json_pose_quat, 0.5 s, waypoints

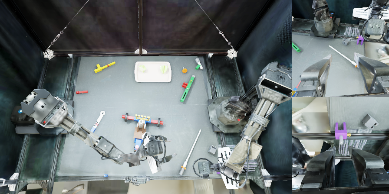R -279 -370 127, 0 -26 -96, 100 1 -1, 25. L -199 -125 208, 22 -91 -34, -97 -24 2, 49. Camera -319 -5 974, 41 -2 -91, -2 -100 2
{"right": {"position": [-0.279, -0.370, 0.127], "rotation": [0.093, 0.696, 0.706, -0.095], "gripper": 0.025}, "left": {"position": [-0.199, -0.125, 0.208], "rotation": [0.359, 0.649, -0.500, 0.446], "gripper": 0.049}}

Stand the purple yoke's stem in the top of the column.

{"right": {"rotation": [0.093, 0.696, 0.705, -0.096]}, "left": {"position": [-0.199, -0.136, 0.219], "rotation": [0.377, 0.624, -0.519, 0.445]}}
